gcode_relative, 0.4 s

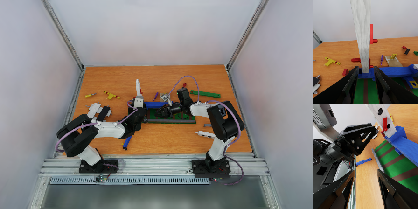R 273 -14 115, -10 95 -31, 68 -16 -71, 50. L 332 90 138, 96 -4 -29, -5 -100 -4, 34. Camera -173 -9 944, 52 0 -85, 0 -100 0

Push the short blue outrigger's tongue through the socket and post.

T1 G91 G1 X0.0 Y0.0 Z0.0 A0.0 B0.0 C0.0 S50.4
T2 G91 G1 X-44.3 Y7.1 Z-23.4 A0.4 B10.9 C-7.3 S34.8
